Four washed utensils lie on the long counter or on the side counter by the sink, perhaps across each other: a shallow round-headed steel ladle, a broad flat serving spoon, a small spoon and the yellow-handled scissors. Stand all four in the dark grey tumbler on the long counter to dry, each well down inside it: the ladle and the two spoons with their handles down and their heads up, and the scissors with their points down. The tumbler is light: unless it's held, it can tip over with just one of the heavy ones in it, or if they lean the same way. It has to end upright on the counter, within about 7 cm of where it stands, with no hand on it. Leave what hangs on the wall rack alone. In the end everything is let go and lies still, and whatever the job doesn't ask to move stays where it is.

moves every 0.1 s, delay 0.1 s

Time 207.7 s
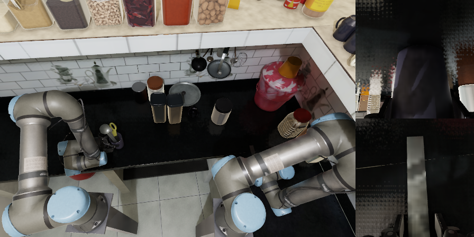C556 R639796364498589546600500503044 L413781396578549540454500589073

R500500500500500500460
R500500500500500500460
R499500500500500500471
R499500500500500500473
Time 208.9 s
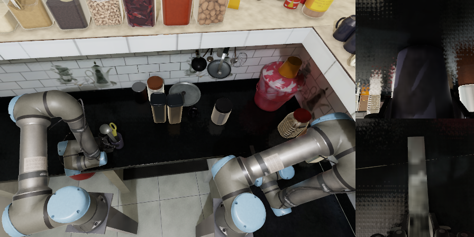C556 R639796364498589546600500503027 L413781396578549540454500589073

R500458516
R501455526
R501460530
R501468526
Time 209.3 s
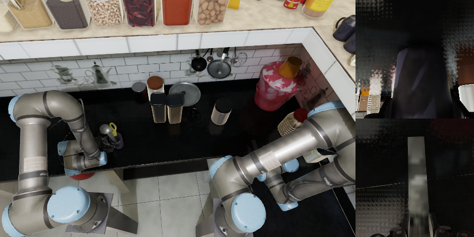C556 R639782370498589546600500504027 L413781396578549540454500589073

R501484515
R501493507
hold
hold
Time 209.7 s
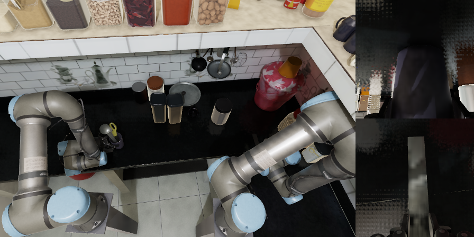C556 R640776376498589546600500504027 L413781396578549540454500589073

R499500502501498500490
R492498507502494498490
R482495515504488496490
R470492524506481493490
R460489530508475491490
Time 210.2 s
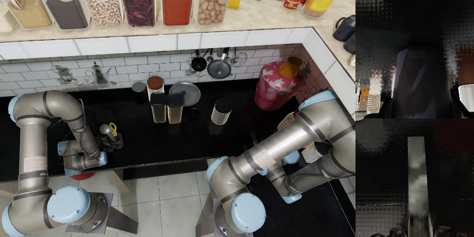C556 R636775379497588548599496513027 L413781396578549540454500589073

R450486534510470489490
R440484536512466487490
R431481536514463485490
R423479534515460484490
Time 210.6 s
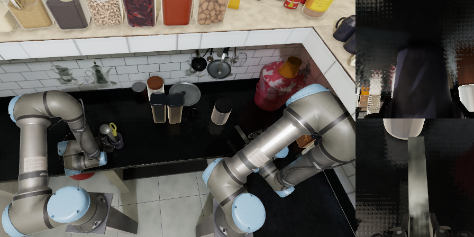C556 R619770392490582556586478547027 L413781396578549540454500589073

R417477530517458483490
R412476526518457483490
R409474519520457483490
R406474512521458483490
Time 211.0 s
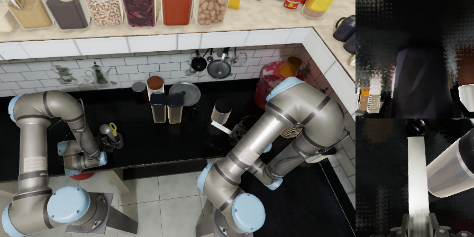C556 R590761404476573563545450575027 L413781396578549540454500589073

R407473505522459484490
R410474498522461485490
R415475492522463486490
R421476487522466487490
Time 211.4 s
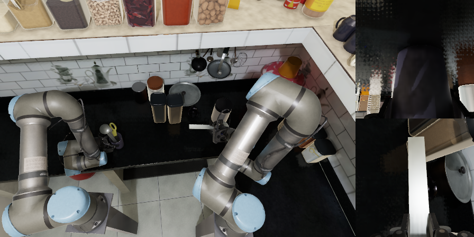C556 R557752407457563565493427568027 L413781396578549540454500589073

R430479484520470489490
R440481483518475491490
R452485484515480493490
R464489487511485495490
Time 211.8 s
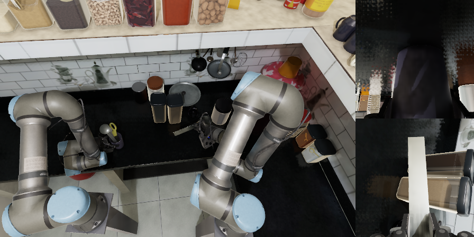C556 R535745404444556561464417543027 L413781396578549540454500589073

R478493491506491497490
R490496496503496499490
R497498498
hold
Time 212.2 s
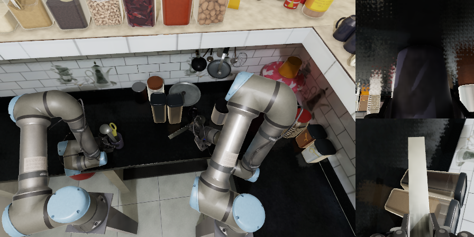C556 R525742401439553559455416529027 L413781396578549540454500589073

hold
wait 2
R497500501501498499490
R489501504504494497490
R477502508508488494490
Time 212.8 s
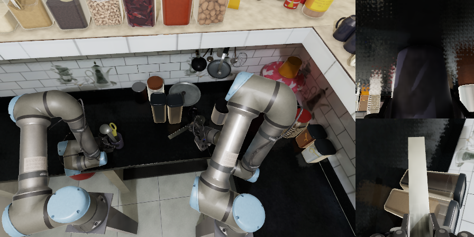C556 R524742401438553558454416527027 L413781396578549540454500589073

R464502512513481491490
R451502514517476488490
R439500516522471487490
R427497515526468486490
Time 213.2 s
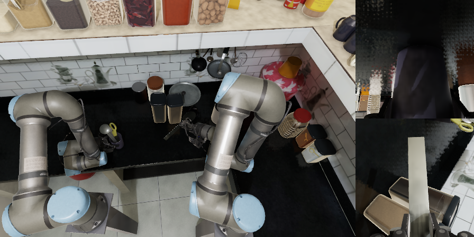C556 R511743405432552551440420501027 L413781396578549540454500589073

R417494512529465487490
R408490506530464488490
R401486500532464489490
R397482492532464491490
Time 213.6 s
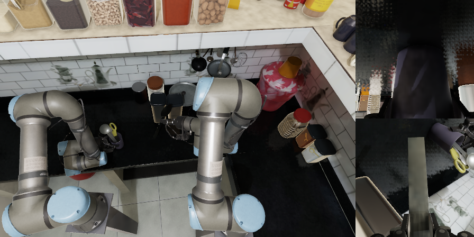C556 R481741410421549537439440448027 L413781396578549540454500589073

R396478485533465493490
R399477477531467495490
R405475472529470497490
R416476470525474498490
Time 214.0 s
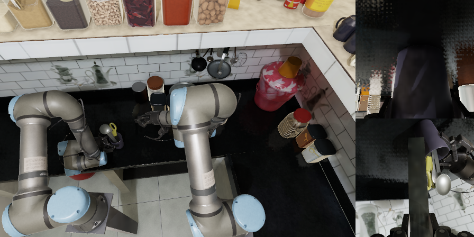C556 R444733406414546520466475410027 L413781396578549540454500589073

R431478471521479499490
R448481476516484500490
R468488484510490500490
R485493493505495500490
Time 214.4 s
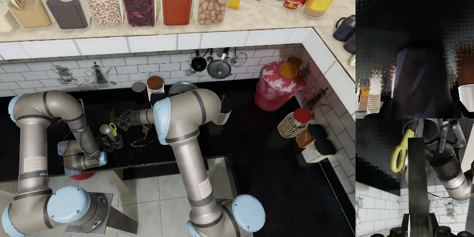C556 R420727397411545509490499401027 L413781396578549540454500589073

R495497498
R499498501
R499498501
hold
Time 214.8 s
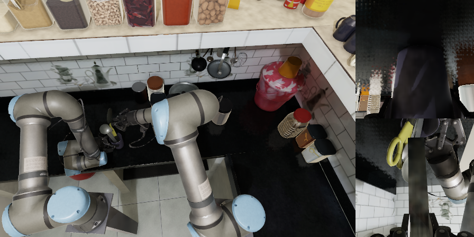C556 R418726396411545507493502400027 L413781396578549540454500589073

hold
R499500500
R499501500
R500502500
R500504500
R500504500
R500504500
R500504500
R500504500
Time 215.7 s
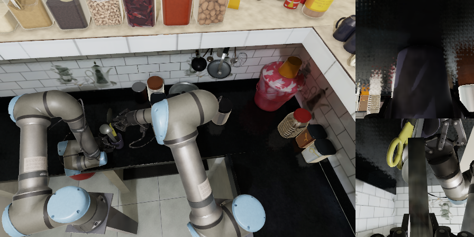C556 R418726396411545507493502400027 L413781396578549540454500589073

R500504500
R500504500
R500505500
R500505500
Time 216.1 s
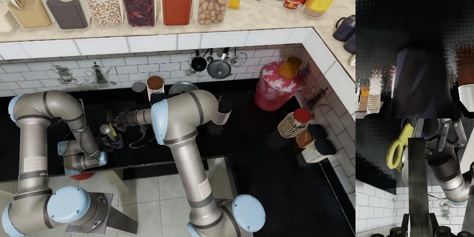C556 R418728396411545507493502400027 L413781396578549540454500589073

R501504500
R501504500
R500504500
R500505500
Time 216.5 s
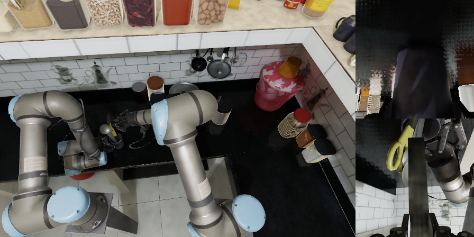C556 R418729396411545507493502400027 L413781396578549540454500589073

R500504500
R501504500
R500504500
R500503500
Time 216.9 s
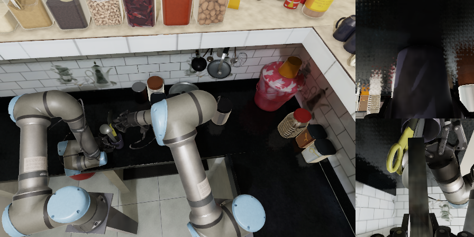C556 R418730396411545507493502400027 L413781396578549540454500589073

R500503500
R501503500500499499490
R501504500
R500504500
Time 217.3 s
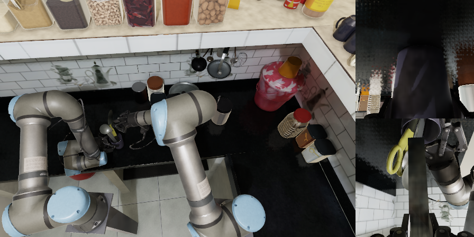C556 R418731396411545507493502400027 L413781396578549540454500589073

R500503501500499500490
R500504500
R501504500500498500490
R501504500
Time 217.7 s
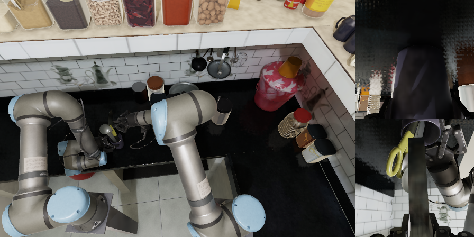C556 R418731396411546506495502400027 L413781396578549540454500589073

R501504500
R500505500500499500490
R500504500
R500504501
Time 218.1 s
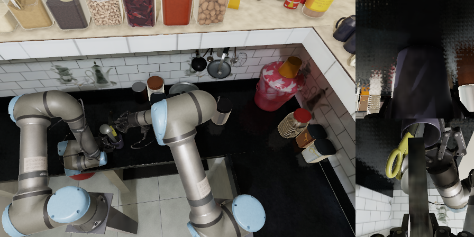C556 R418732396411545505496502400027 L413781396578549540454500589073

R501504500500499500490
R501504500
R501504500500498500490
R500504500
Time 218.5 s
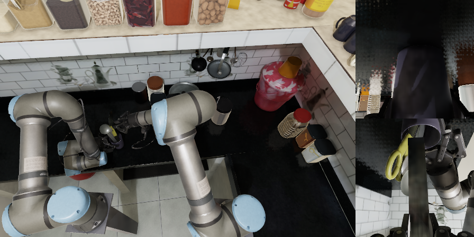C556 R418733396411545504497503400027 L413781396578549540454500589073

R500505501
R500505500500499500490
R500504500
R501504500
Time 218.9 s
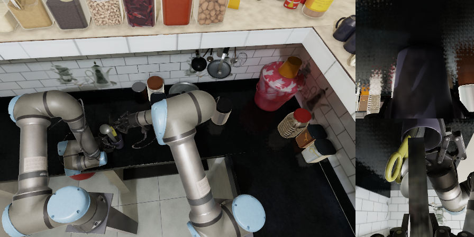C556 R418735396411545502499503400027 L413781396578549540454500589073

R501503500
R501503500500499500490
R500503500
R501504500500498500490
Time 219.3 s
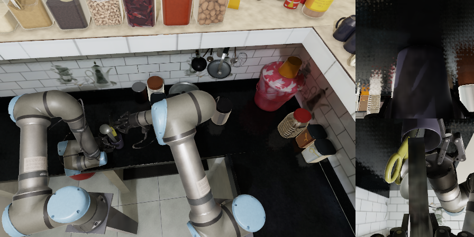C556 R418735396411545502500503400027 L413781396578549540454500589073

R501505500
R501504500500498500490
R500504500
R500504501500498500490
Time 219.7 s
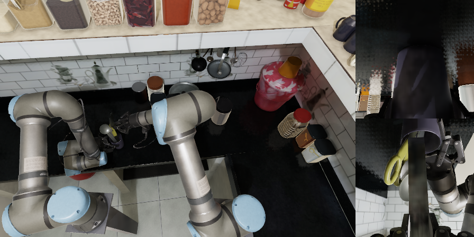C556 R418736396411545500501503400027 L413781396578549540454500589073

R501505500
R501504500
R501504500500499500490
R501504500
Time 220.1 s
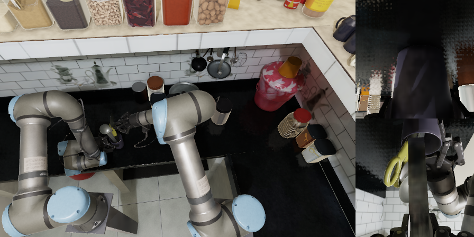C556 R418737396411545499503504400027 L413781396578549540454500589073

R501505500500498500490
R500505500
R500505500500498500490
R500504500
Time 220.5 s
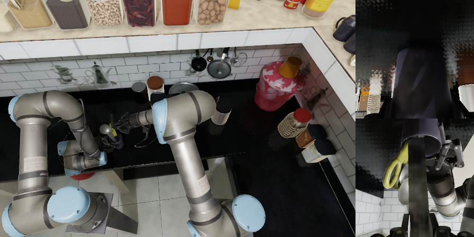C556 R418738396411545497505504400027 L413781396578549540454500589073

R501504500500498500490
R501504500
R501504500500498500490
R501504500
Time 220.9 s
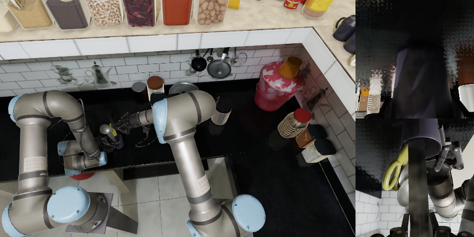C556 R418739396411545496507504400027 L413781396578549540454500589073

R501504501
R500504500500499500490
R500504501
R501504500500498500490
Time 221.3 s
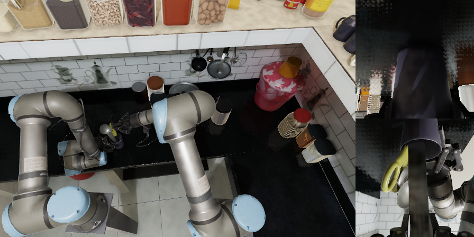C556 R418740396411545494509504400027 L413781396578549540454500589073

R501505500
R501505500
R500504501500499500490
R501504500
